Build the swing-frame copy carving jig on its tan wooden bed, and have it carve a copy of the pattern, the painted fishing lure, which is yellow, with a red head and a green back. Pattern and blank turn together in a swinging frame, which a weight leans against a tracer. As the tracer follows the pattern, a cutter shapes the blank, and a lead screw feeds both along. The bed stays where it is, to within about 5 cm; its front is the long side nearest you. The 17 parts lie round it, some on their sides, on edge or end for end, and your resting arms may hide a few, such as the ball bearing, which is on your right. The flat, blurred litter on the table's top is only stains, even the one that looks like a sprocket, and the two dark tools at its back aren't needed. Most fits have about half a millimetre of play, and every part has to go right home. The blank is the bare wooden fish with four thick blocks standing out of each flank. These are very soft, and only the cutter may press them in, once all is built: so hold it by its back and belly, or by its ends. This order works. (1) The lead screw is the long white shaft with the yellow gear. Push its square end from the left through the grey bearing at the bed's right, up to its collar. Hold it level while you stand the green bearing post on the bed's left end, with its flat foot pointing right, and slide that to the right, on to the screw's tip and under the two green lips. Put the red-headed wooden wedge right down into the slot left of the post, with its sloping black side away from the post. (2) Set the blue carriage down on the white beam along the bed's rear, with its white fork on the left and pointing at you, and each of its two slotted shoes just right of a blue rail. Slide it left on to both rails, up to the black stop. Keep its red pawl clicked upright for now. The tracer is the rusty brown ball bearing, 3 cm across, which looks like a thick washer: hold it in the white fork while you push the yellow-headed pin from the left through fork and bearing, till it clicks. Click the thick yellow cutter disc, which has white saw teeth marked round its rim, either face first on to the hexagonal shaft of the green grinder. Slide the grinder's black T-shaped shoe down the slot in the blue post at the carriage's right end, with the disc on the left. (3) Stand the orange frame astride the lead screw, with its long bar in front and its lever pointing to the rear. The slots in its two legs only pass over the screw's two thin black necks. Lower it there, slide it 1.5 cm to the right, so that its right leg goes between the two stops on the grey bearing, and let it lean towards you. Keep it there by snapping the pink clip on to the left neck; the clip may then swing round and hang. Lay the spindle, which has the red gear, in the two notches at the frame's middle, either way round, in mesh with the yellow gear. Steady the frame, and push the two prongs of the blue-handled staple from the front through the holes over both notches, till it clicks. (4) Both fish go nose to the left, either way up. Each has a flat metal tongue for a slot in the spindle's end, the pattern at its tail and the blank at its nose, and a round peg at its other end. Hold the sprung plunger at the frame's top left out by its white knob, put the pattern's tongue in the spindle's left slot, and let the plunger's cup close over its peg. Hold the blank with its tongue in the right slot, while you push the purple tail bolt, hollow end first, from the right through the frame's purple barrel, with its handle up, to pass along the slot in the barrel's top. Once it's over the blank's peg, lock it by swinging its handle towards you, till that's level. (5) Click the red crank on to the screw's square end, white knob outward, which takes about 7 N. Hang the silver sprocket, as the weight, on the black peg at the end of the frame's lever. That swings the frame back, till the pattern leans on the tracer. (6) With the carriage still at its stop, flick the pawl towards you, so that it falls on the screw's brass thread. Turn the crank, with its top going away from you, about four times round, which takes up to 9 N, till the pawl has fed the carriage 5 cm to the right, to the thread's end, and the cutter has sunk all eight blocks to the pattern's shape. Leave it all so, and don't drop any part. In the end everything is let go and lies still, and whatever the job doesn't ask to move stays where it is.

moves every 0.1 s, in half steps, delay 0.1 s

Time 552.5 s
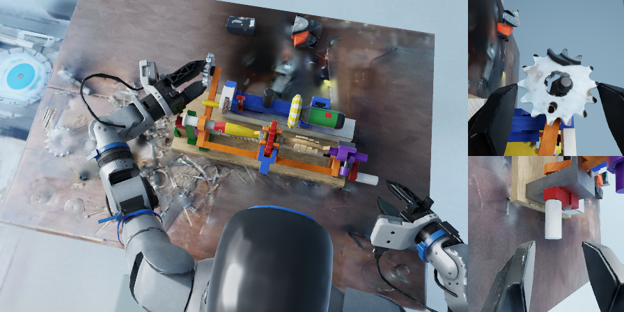C572 R568691295461553575510422561038e582666216 L486685352579499561497400502064e456678287

L516512500503506504490
L518512499501506504490
L518514499501506504490
L516510500501506504490
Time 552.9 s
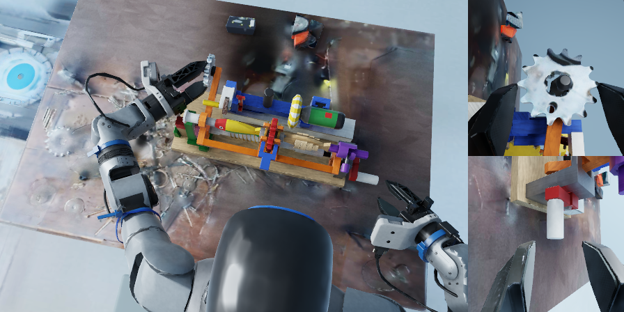C572 R568691295461553575510422561038e582666216 L487687352579499562497400502064e456676288

L516508500503506504490
L516504498502506502490
L516502498502506502490
L516498496502506502490
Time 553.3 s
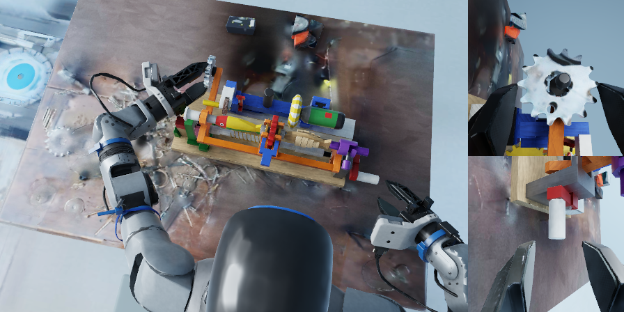C572 R568691295461553575510422561038e582666216 L487688353579499562497400503064e456675288

L516498496503506504490
L516494496503506504490
L516494496502506502490
L516492496504506499490
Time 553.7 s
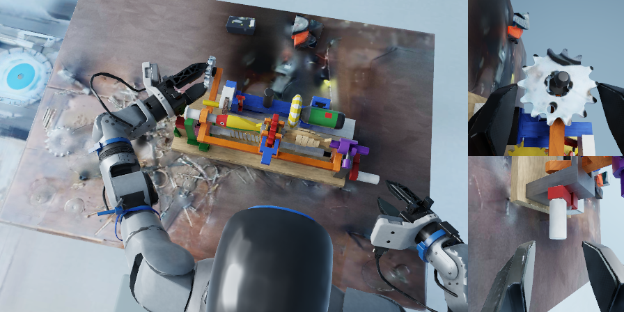C572 R568691295461553575510422561038e582666216 L487689353579501562499400503064e456675288

L516494498504506499490
L516494498504506499490
L516498496502506502490
L516496496502506502490
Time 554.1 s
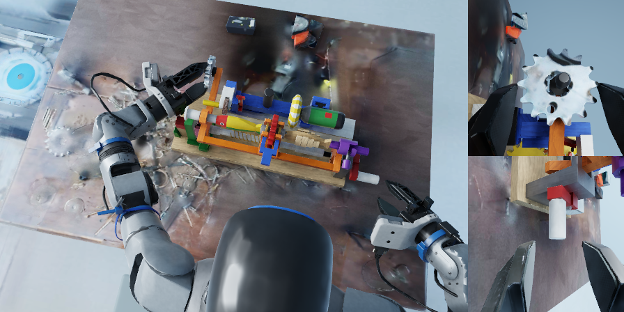C572 R568691295461553575510422561038e582666216 L487689353579500562498400503064e456675288

L516494496502506502490
L516492496504506499490
L516492496504506499490
L516494496504506499490
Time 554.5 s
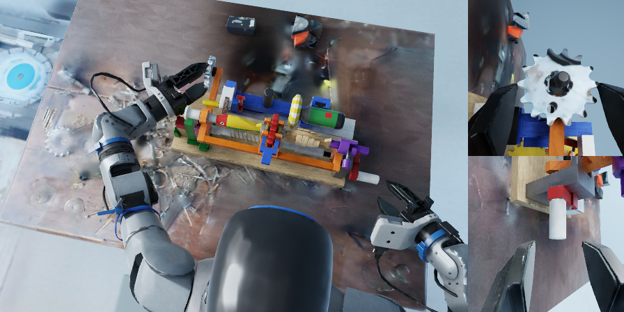C572 R568691295461553575510422561038e582666216 L487689353579501562499400503064e456675288

L516494496504506499490
L516496496502506502490
L516498496502506502490
L516498496502506502490
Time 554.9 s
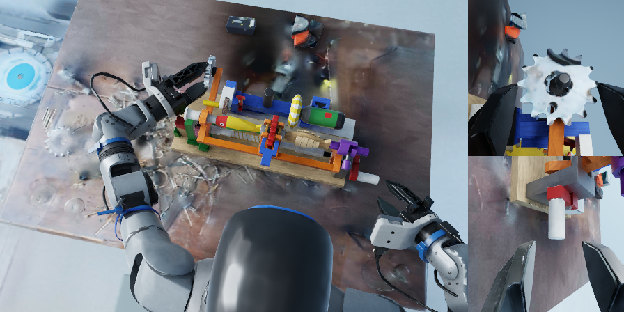C572 R568691295461553575510422561038e582666216 L487689353579500562498400503064e456675288

L516496496502506500490
L516496496502506502490
L516496496502506502490
L516496496502506502490
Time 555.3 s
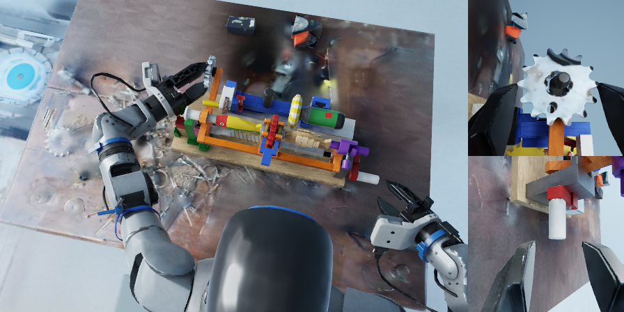C572 R568691295461553575510422561038e582666216 L487689353579500562498400503064e456675288

L516494496504506499490
L516492496504506499490
L516494498504506499514
L516498498502506502509
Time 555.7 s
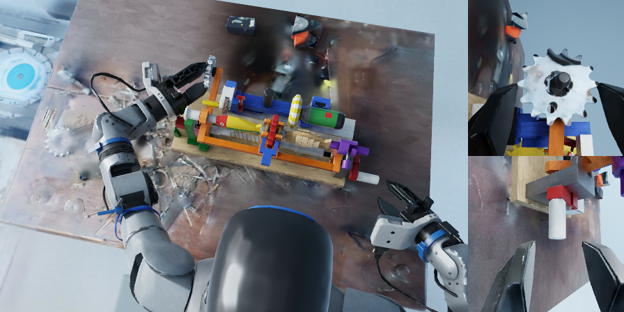C572 R568691295461553575510422561038e582666216 L487688353579500562498400503064e456675288

L516502498502506502516
L516498498502506502508
L514496500504506501506
L514496500505506503500
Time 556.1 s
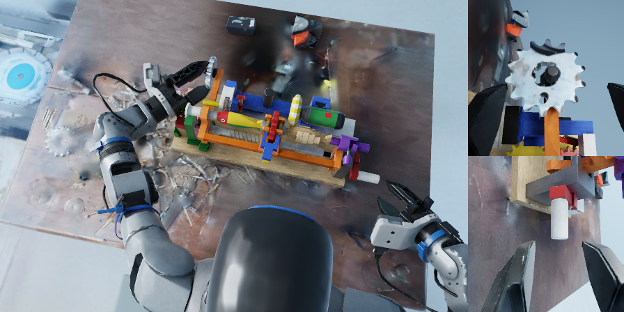C572 R568691295461553575510422561038e582666216 L487689352579500561497400503080e457675289

L514496498503506504500
L514496498503504504500
L514494498
L514492498504504499500
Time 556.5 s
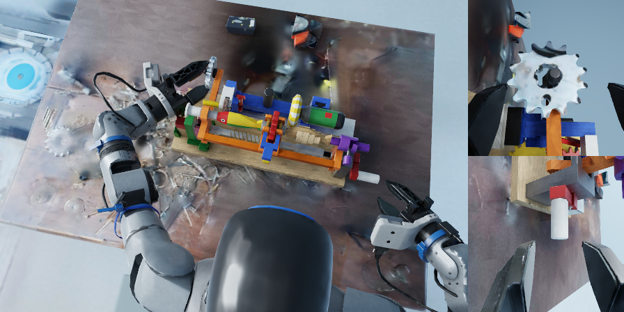C572 R568691295461553575510422561038e582666216 L487690353579501561499400503081e457674289

L516494498504506499500
L516494498504506499500
L517496495502506500500
L516494498504506501500
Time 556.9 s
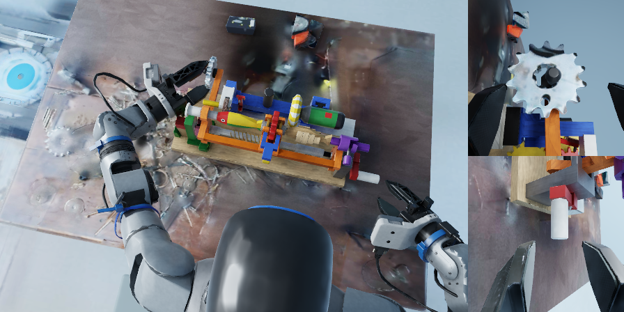C572 R568691295461553575510422561038e582666216 L487690353579500561498400503081e457674289

L516492498504506501500
L516496496502506502500
L514494498502506502500
L514492498504506501500
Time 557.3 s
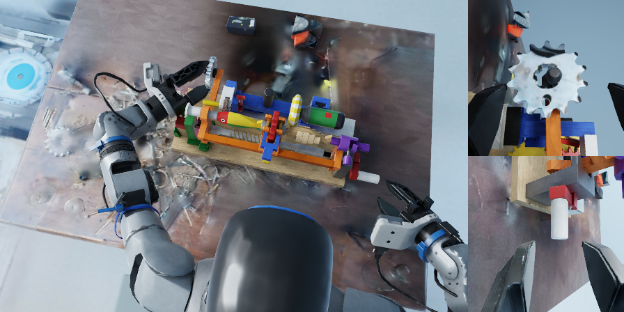C572 R568691295461553575510422561038e582666216 L487690353579501561498400503081e457674289

L514494496502506502500
L514494498504506501500
L514494498504506501500
L514496498
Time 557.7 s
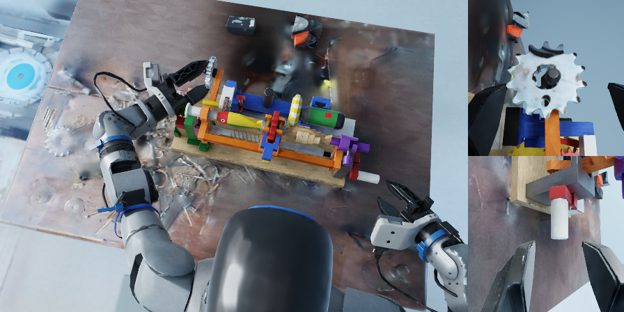C572 R568691295461553575510422561038e582666216 L487689353579500561498400503081e457674289

L514494498502504502500
L514494498
L514490498504504501500
L518492497504506501500
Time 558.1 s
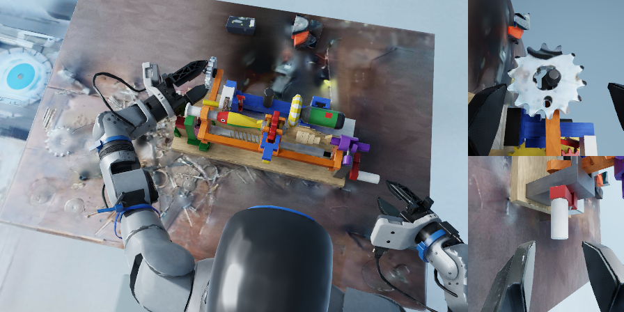C572 R568691295461553575510422561038e582666216 L487689353579501562499400503081e457674289

L517494495504506499500
L517494495504506499500
L516494496504506499500
L516494498504506499500
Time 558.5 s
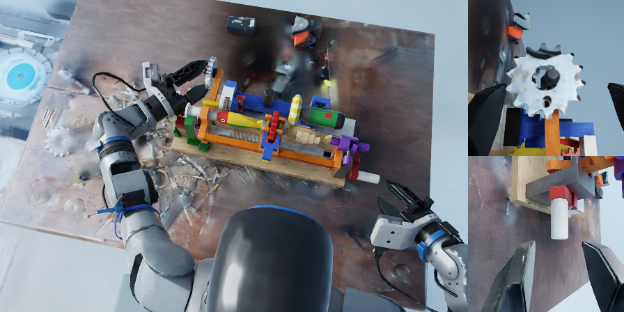C572 R568691295461553575510422561038e582666216 L487689353579501562499400503081e457675289

L516494496502506500500
L516496496502506502500
L516494498504506501500
L516494498504506501500
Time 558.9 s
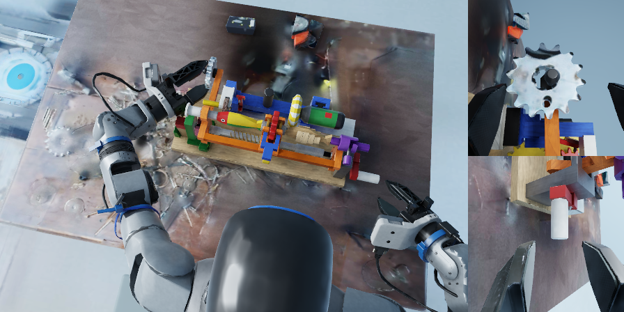C572 R568691295461553575510422561038e582666216 L487689353579500562498400503081e457675289

L516496496502506502500
L516494498502506502500
L516492498504506501500
L516494498502506500500
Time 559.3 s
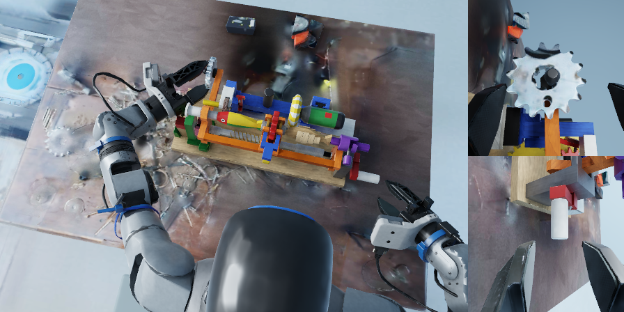C572 R568691295461553575510422561038e582666216 L487689353579501561498400503081e457674289

L516494498502506502500
L510496498502506502500
L502494500504506501500
L498496500502506502500
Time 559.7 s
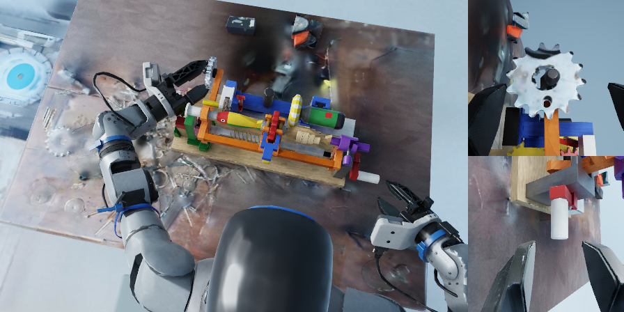C572 R568691295461553575510422561038e582666216 L487689353579500561498400503081e457673290

L496502501502506502500
L493496493501506504500
L485488484501506504500
L484464476507506507500
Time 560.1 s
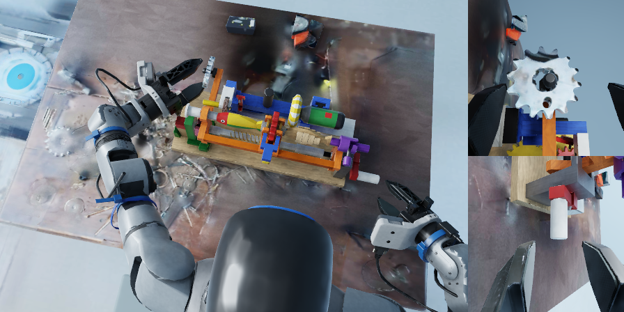C572 R568691295461553575510422561038e582666216 L483688353579500561498400503081e456669292

L492440473514506510500
L500424486529504516500
L504426499538504525500
L509454505537506531500
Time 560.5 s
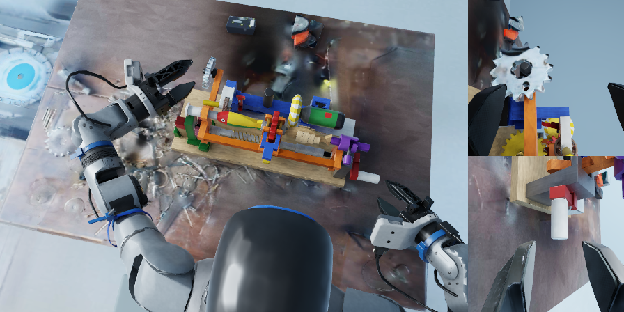C572 R568691295461553575510422561038e582666216 L480682350579502561505400496081e452674286

L509470505536506535500
L515480504534510537460
L523476503536512537460e486482500
L528478500534514537460e488482500
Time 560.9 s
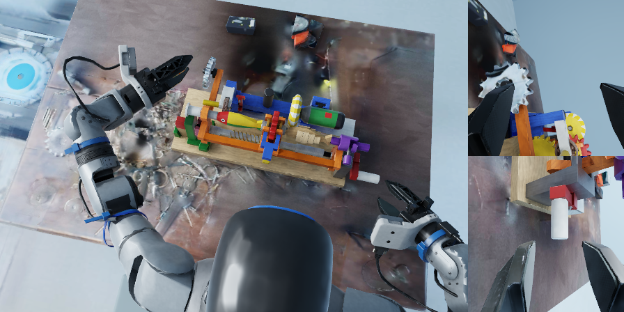C572 R568691295461553575510422561038e582666216 L479676351579504561523406477059e450673286

L536478497534516537460
L545480493532518536463
L543480491532518538479
L547480489530518538500
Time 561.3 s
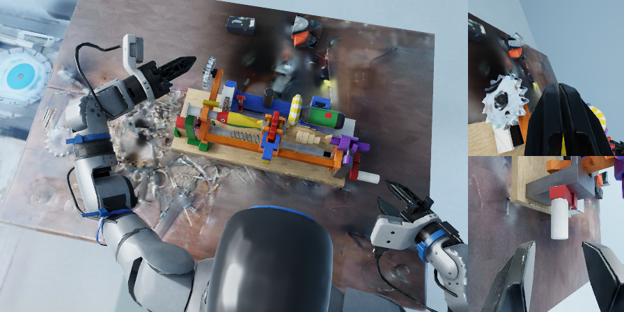C572 R568691295461553575510422561038e582666216 L482673352582510557539418458001e448670286

L549482486530518538500
L552486482528520540500
L552488482526518540500
L554492480525518543500
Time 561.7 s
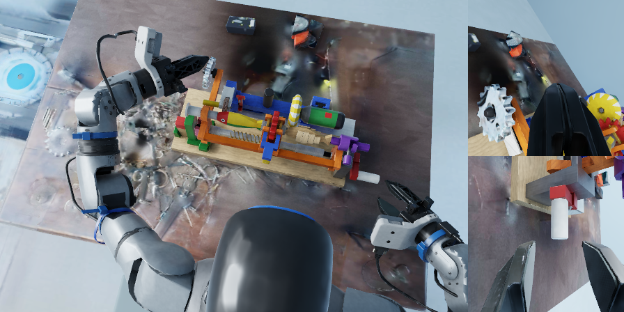C572 R568691295461553575510422561038e582666216 L488670350583519552550436442000e448668286

L554494480524518541500
L551498478523518543500
L547500477521516543500
L545502477519516546500
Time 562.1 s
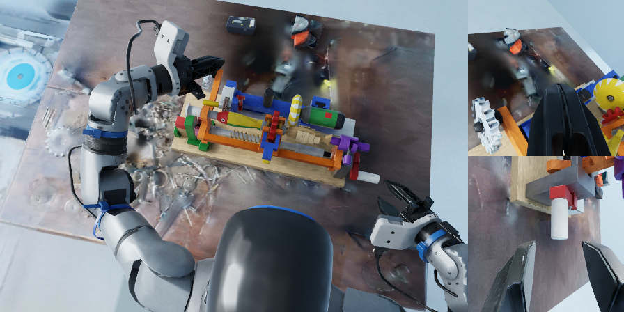C572 R568691295461553575510422561038e582666216 L496668347582532548557457430000e449666288

L541504478519516546500
L537508478517516546500
L533510479515516546500
L531510481513516547500
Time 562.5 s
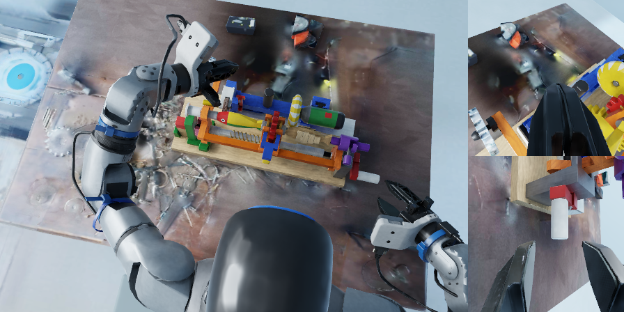C572 R568691295461553575510422561038e582666216 L502667344576546545558480422000e450661291

L528514484513514547500
L524516484511516547500
L522518485509516547500e517452516
L518518485507518547500e520446513
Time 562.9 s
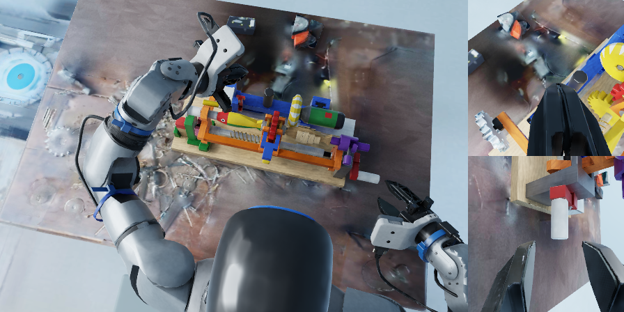C572 R568691295461553575510422561038e582666216 L506667341566561543554501416000e453655294

L514522486503518548500
L512524488501520546500
L507522495503518548500
L503524495501518546500
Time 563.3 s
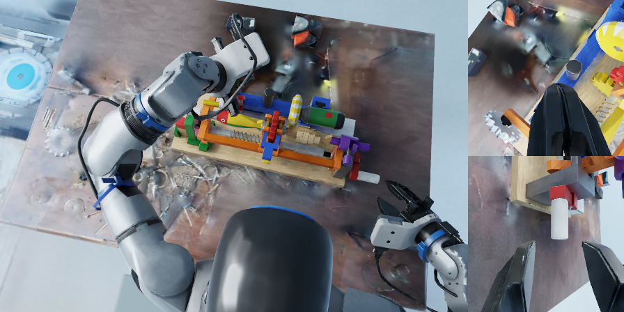C572 R568691295461553575510422561038e582666216 L508668339553575539542517411000e457645296

L504522497501520546500
L500518500501522546500
L498518502501524546500
L493518505499524545500
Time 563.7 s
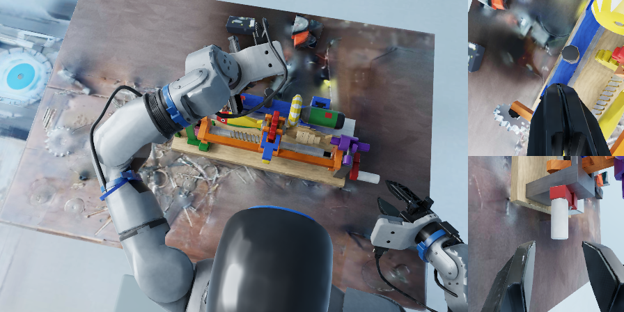C572 R568691295461553575510422561038e582666216 L508671338537587533525525406000e462638297

L491518505497524545500
L491514507496524541500
L489512510496522539500
L491508509499518531500
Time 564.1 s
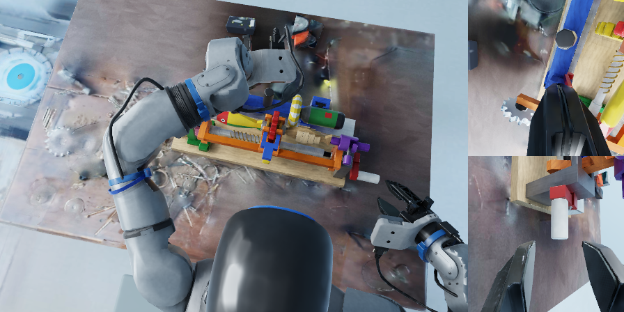C572 R568691295461553575510422561038e582666216 L507673338521595525506524403000e468634297

L491506509498518529500
L491504509498518529500
L493502509498518529500
L493498509501512520500
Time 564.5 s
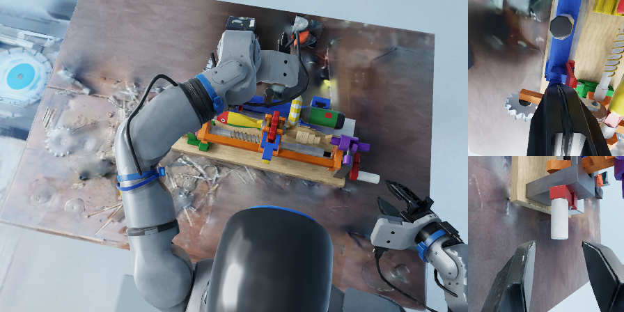C572 R568691295461553575510422561038e582666216 L506675339509598519492520402000e473633298

L497496509504506512500
L501494506505502505500
L503494506505502503500
L503494504505502503500
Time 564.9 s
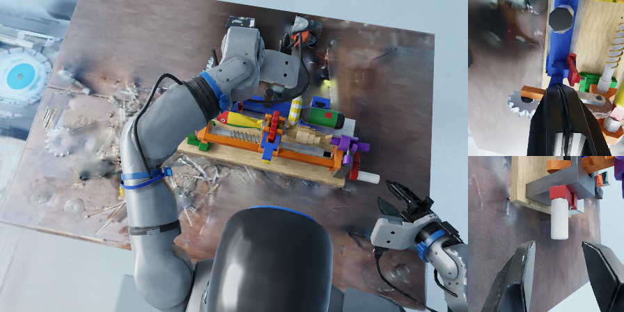C572 R568691295461553575510422561038e582666216 L505676339505598518488518402000e474632298

L503494504505502503500e510488497
L503494504505502503500e510488497
L502496502
L503498504
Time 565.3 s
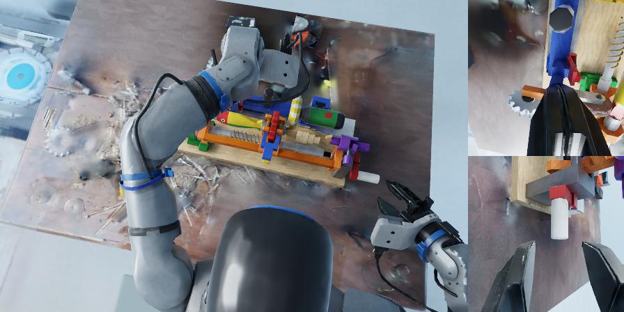C572 R568691295461553575510422561038e582666216 L505675339505598518488519403000e474631298

L503494504505502503500
L503494504505502503500
L505494503505502503500
L503494504505502503500
L503494504505502505500
L503494504505502505500
L503494504505502503500
L505494503
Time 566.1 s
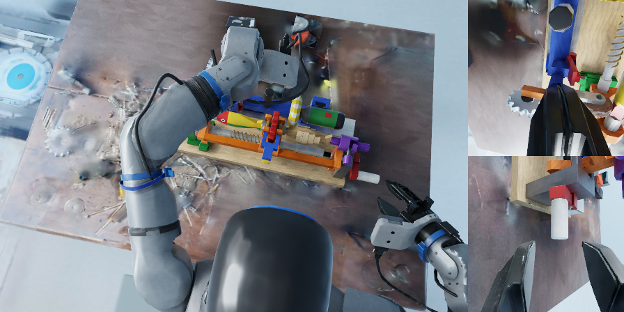C572 R568691295461553575510422561038e582666216 L505676339505598518488519402000e474631298

L505494503
L505494503
L505494503
L505494503
L503494504
L501496504
